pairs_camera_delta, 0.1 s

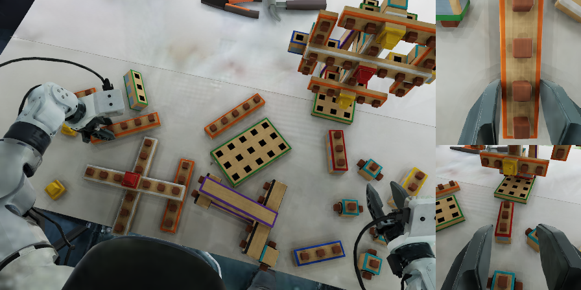R 287 76 558, -7 -75 65, 100 -6 3, 39. L -244 -33 727, 33 28 90, 27 89 -37, 31. Camera 687, 0 -38 -92

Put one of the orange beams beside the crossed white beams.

R: position x=+0 y=+0 z=+0 rotation rx=+0.1 ry=+0.1 rz=+0.0 | L: position x=-1 y=-1 z=+1 rotation rx=+0.3 ry=+0.1 rz=-0.7 grip=-31
